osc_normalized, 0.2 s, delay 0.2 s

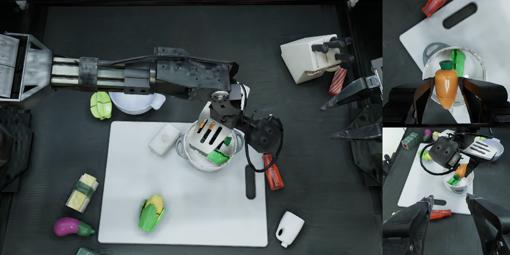R -23 -231 237, -9 89 -45, 99 10 0, 42. L 8 -54 91, -5 -9 -99, -84 55 0, 33. Camera -225 13 761, 35 -2 -94, -2 -100 1

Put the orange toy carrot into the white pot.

[0.000, 0.000, 0.000, 0.000, 0.000, 0.000, -0.39, 0.001, 0.005, -0.032, 0.000, 0.000, 0.000, 1.00]
